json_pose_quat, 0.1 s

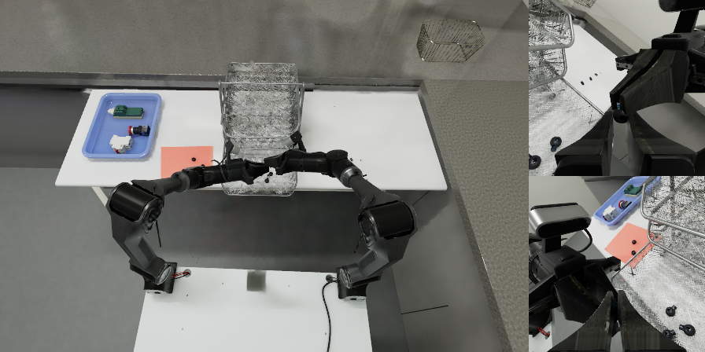R 319 -29 198, 24 89 -38, 74 -42 -52, 2. L 305 -18 179, 29 -94 -20, -75 -35 56, 14. Camera -161 -27 978, 48 1 -88, 3 -100 0
{"right": {"position": [0.319, -0.029, 0.198], "rotation": [0.451, -0.780, -0.290, -0.323], "gripper": 0.002}, "left": {"position": [0.305, -0.018, 0.179], "rotation": [0.511, 0.732, -0.251, 0.373], "gripper": 0.014}}

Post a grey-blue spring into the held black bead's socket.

{"right": {"position": [0.316, -0.029, 0.197], "rotation": [0.451, -0.780, -0.291, -0.323], "gripper": 0.000}, "left": {"gripper": 0.000}}
